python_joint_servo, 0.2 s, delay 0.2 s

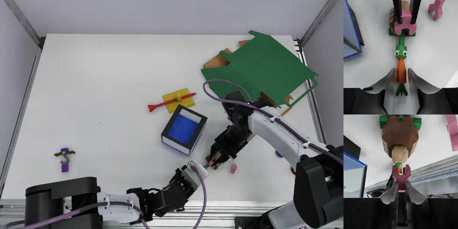R joints 20 97 62 -63 -18 66, 200 -144 79, -23 25 -94, -74 -67 1, 11. L joints -78 106 34 43 -28 -12, 152 -81 30, 60 -67 -43, -75 -66 -1, 16. Camera 1 -7 860, 42 0 -91, 1 -100 0
right.servo_j([0.351, 1.687, 1.082, -1.096, -0.319, 1.152])
right.gripper.move(0.011)
left.servo_j([-1.369, 1.845, 0.601, 0.744, -0.482, -0.213])
left.gripper.move(0.016)

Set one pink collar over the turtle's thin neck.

right.servo_j([0.358, 1.687, 1.082, -1.088, -0.326, 1.160])
right.gripper.move(0.000)
left.gripper.move(0.000)
